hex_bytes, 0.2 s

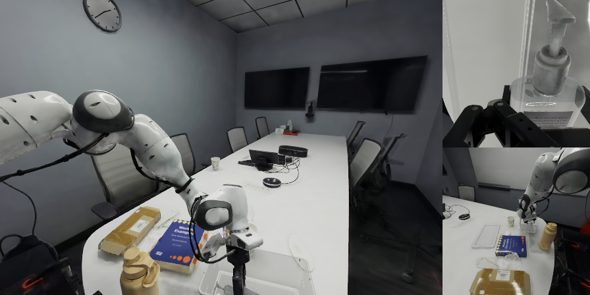R 59 595 404, 6 92 -39, 18 38 91, 72. Camera 649, 0 26 96, 100 1 0

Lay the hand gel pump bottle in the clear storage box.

8227FF843800800800A0F
